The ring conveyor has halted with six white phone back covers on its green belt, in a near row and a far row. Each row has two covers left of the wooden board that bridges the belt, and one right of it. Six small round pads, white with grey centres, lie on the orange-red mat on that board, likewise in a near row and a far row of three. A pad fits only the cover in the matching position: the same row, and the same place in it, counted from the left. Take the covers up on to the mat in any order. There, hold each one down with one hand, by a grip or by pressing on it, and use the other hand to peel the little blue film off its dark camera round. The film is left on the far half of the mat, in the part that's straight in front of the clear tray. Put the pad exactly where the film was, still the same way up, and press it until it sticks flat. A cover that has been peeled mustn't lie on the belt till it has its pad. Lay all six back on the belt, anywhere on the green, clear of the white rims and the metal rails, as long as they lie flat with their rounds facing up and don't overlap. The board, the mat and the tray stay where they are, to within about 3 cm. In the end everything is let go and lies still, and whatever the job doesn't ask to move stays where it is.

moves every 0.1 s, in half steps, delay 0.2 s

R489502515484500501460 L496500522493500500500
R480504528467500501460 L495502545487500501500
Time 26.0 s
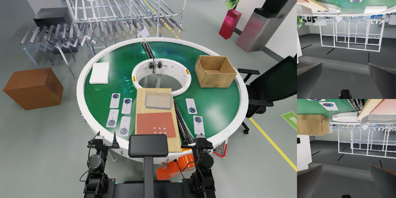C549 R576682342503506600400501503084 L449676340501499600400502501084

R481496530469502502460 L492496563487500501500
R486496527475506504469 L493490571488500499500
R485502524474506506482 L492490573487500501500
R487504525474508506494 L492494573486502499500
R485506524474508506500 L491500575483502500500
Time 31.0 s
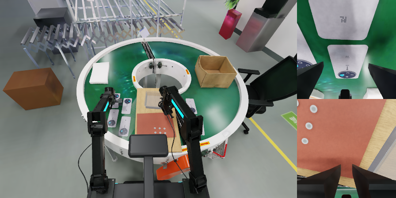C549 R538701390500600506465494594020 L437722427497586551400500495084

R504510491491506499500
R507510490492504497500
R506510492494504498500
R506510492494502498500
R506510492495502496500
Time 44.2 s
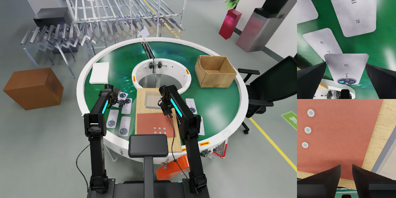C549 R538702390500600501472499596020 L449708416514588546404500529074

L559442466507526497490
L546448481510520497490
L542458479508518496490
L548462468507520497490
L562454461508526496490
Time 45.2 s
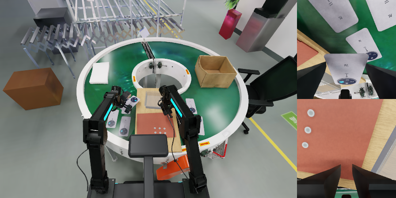C549 R538702390500600501472499596020 L467699400525589539417500555074

L545470475508518496490
L552476469508522496490
L565476461508526496490
L549474476509518494490
L544478480509516494490
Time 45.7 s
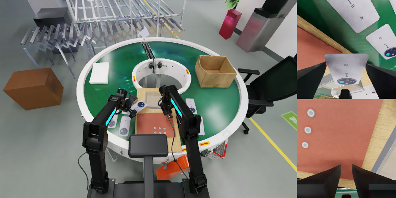C549 R538702390500600501472499596020 L481697388532589532428500570074

L553484471508520496490
L554484472508520496490
L553490474509522494490
L550496475510522493490
L549504476507522493490
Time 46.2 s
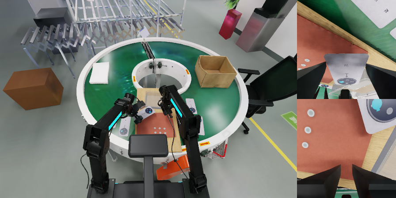C549 R538702390500600501472499596020 L491698380536589527438501579074

L544506483509520491490
L531510495509516491490
L523512502507514493490
L516510509507510493490
L514510508507506493490
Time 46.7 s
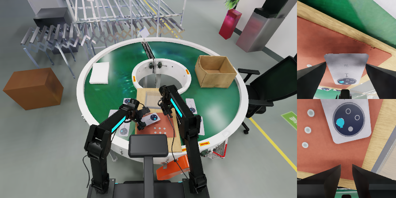C549 R538702390500600501472499596020 L498706373540589521451501587074

L513504509507504493490
L512502511507502493490
R487500493500498500500 L510502510507502493490
R475500487500494500500 L510502507506502495490
R455500477500490500500 L510500507504502495490
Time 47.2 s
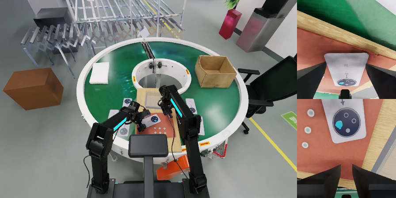C549 R538702389500600501472499596020 L499711373541589521454500589074

R447496474502488501500 L509498509505502496490
R452494478502490501500 L509500509506502495490
R472494487 L509500509506502495490
R481506492502498501500 L510498510505502496490
R483512493502496501500 L509498509
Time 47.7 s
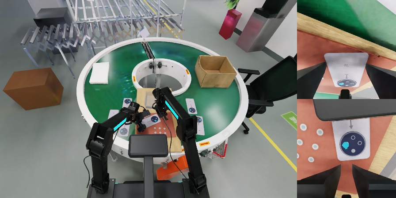C549 R528703384501600500464501593020 L499712373542588522454500589074

R484514496 L509498509505502496490
R482508494502496501500 L509498509505500496490
R486506495 L509498509505502496490
R488506496502498501500 L509498509505502496490
R488508496 L509498509505502496490
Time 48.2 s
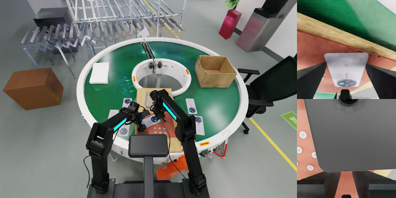C549 R525706382501600499461501592020 L499712373542588522454500589074

R488506496502496501500 L509498509505502496490
R491504496 L509498509505502496490
R494498498 L509498509505502496490
R497496500 L509498509505502496490
R497494500 L509498509505502496490
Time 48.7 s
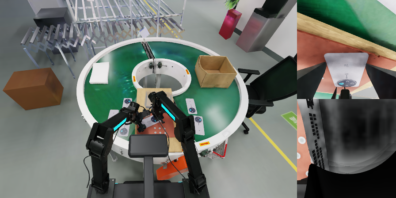C549 R523709381501600499460501591020 L499712373542588522454500589074

R497494500 L509498509505502496490
R497494500 L509498509505502496490
R497496500 L509498509505502496490
L509498509505502496490
L509498509505502496490
L509498509505502496490
R496504499 L509498509505502496490
R494510498 L509498509505502496490
R494510498 L509498509505502496490
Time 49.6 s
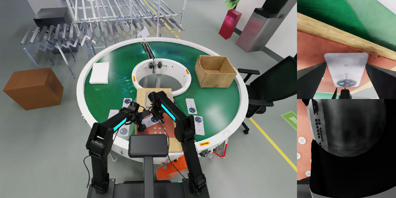C549 R523708381500600500459500591020 L499712373542588522454500589074

R496510499 L509498509505502496490
R496512499 L509498509505502496490
R497512500 L509498509505502496490
R498512499 L509498509505502496490
R500510500 L509500509505502496490
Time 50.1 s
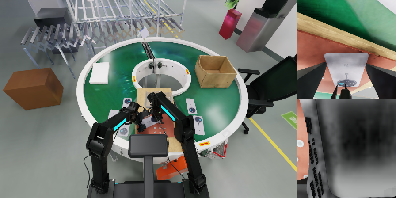C549 R522710381500600500458500591020 L499712373542588522454500589074

R500508500 L509498509505502496490
R500506500 L509498509505502496490
R500504500 L509498509505502496490
R500504500 L509498509505502496490
R500504500 L509498509505502496490
L509498509505502496490
